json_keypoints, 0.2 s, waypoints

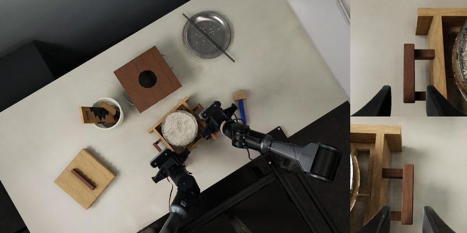R 288 -129 103, 52 9 -85, 17 -98 0, 27. L 243 95 101, 56 10 -82, 18 -98 0, 30. Camera 247 52 1331, 8 -5 -100, -52 -86 0
{"right": {"points": [225.9, -140.6, 205.3, 283.8, -106.0, 103.4, 292.0, -152.6, 103.2]}, "left": {"points": [175.9, 82.5, 199.5, 247.8, 70.3, 101.0, 238.9, 119.3, 101.1]}}

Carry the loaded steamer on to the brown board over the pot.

{"right": {"points": [236.2, -139.3, 188.5, 293.9, -105.0, 86.2, 302.0, -152.1, 86.2]}, "left": {"points": [186.7, 85.8, 182.6, 258.7, 73.2, 84.1, 249.7, 122.7, 84.1]}}
